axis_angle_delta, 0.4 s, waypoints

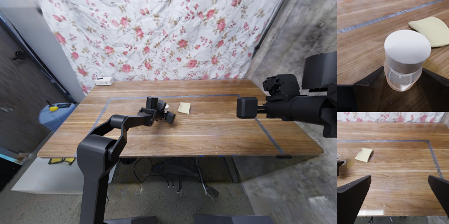R 351 -261 279, 76 -3 -65, -2 -100 2, 86. L 571 55 27, 70 -43 -57, -53 -85 0, 46. Camera 83 40 541, 69 0 -72, -2 -100 -1

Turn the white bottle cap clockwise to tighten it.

right position: 0.0 0.0 0.0; rotation: 0.18 -0.86 -0.48 0.1
left position: 0.0 0.1 -0.2; rotation: 0.30 0.96 0.01 0.1; gripper: 7.4
